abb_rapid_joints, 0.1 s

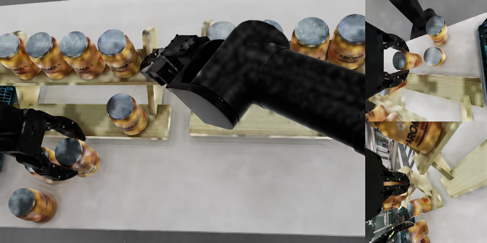R joints -67 -29 90 -79 113 -25 1, 554 22 153, 43 58 -69, -80 60 0, 0. L joints -80 53 -111 -102 -152 -27 38, 382 181 103, -4 -34 -94, 100 -10 -1, 64. Camera 158 -192 853, 35 19 -92, 4 -98 -19
T_ROB_R: MoveAbsJ [-66.7,-29.1,90.1,-79.3,113.1,-24.8,1.0], vmax, fine, tool0;
T_ROB_R: g_MoveTo 0.0;
T_ROB_L: MoveAbsJ [-79.9,53.5,-111.3,-102.5,-152.1,-27.1,37.9], vmax, fine, tool0;
T_ROB_L: g_MoveTo 64.0;

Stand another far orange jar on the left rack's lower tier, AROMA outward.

T_ROB_R: MoveAbsJ [-66.6,-28.8,90.7,-79.0,113.0,-25.8,0.9], vmax, fine, tool0;
T_ROB_L: MoveAbsJ [-79.5,55.1,-107.9,-107.7,-144.3,-36.7,31.5], vmax, fine, tool0;
T_ROB_L: g_MoveTo 51.6;
